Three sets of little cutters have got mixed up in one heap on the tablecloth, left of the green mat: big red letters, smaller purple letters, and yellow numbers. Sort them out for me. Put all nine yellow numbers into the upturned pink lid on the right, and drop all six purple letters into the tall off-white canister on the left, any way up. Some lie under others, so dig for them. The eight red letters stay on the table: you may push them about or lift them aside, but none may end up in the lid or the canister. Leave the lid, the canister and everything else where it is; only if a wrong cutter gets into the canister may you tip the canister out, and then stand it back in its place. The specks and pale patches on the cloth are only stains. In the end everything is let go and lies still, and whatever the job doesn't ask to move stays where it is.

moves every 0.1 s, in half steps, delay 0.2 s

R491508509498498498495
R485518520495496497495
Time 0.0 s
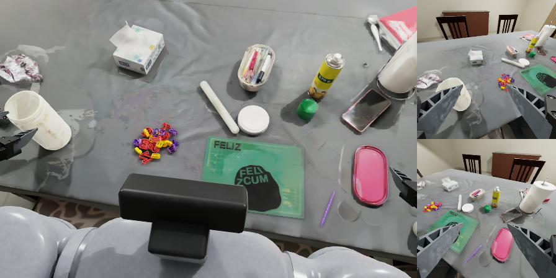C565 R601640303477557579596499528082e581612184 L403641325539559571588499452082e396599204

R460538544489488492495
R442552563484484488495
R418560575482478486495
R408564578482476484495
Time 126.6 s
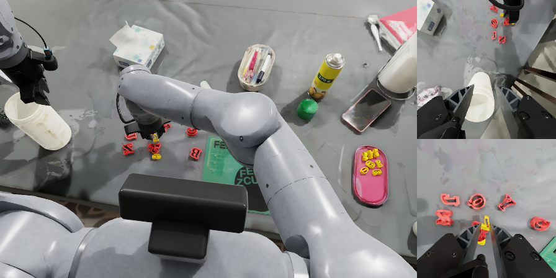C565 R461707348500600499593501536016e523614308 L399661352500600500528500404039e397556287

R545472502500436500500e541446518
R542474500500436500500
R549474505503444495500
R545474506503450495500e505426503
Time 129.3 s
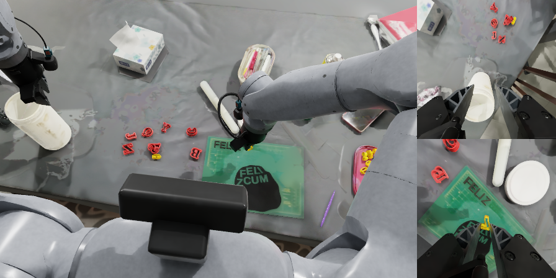C565 R537699335500600500581500559016e577576302 L399661352500600500528500404039e397556287

R634500475500526500500
R634500477500526502500
R632500475500528502500
R636500476500528500500
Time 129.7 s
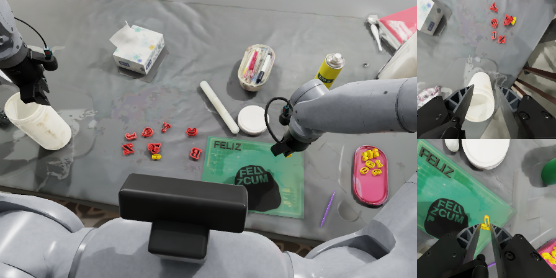C565 R564700330499600500589500545016e592574289 L399661352500600500528500404039e397556287

R634500477500526500500
R634502479500526500500e549518430
R632514479500526500500e540528442
R632528477502528500500
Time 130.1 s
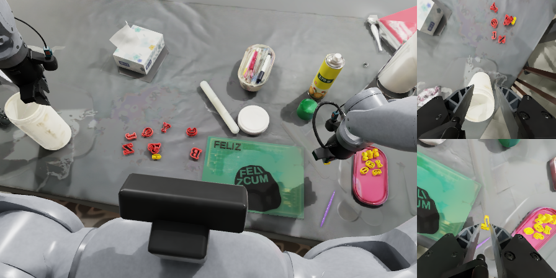C565 R592700325500600500596500529016e603576277 L399661352500600500528500404039e397556287

R620538475500526500500
R607544474498522500500
R576536481498514498500
R548526485497510496500
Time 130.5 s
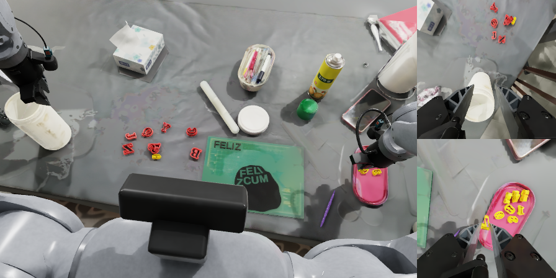C565 R616706321498600501599502512016e608582270 L399661352500600500528500404039e397556287

R519514493
R506506497
hold
hold
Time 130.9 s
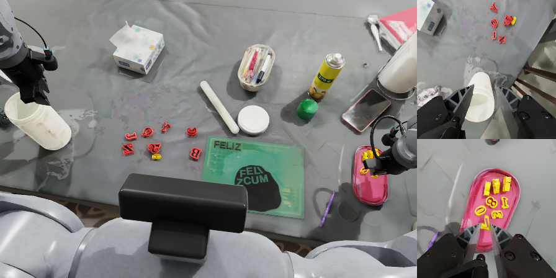C565 R621709319500600500600500508016e608585271 L399661352500600500528500404039e397556287

hold
R500506500
R500514500
R502518498
R502518498
R500510498500500500514
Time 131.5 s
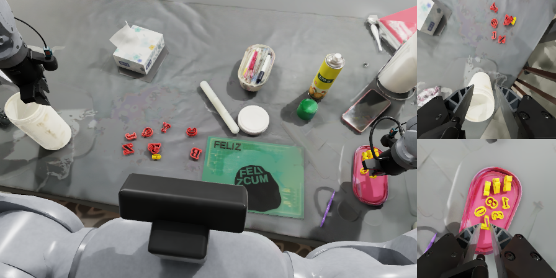C565 R622712319500600500600500507016e608586272 L399661352500600500528500404039e397556287

R500502500500500500508
hold
hold
R498482500
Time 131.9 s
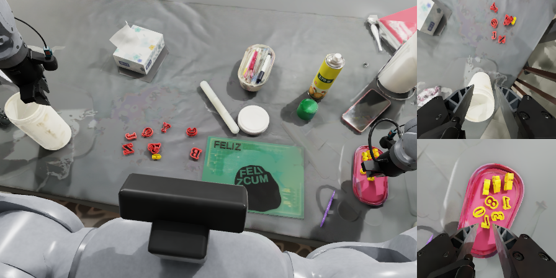C565 R622713319500600500600500507024e608587272 L399661352500600500528500404039e397556287

R498466500
R480448505502498500516
R460438506502496500516
R415458514502496502508
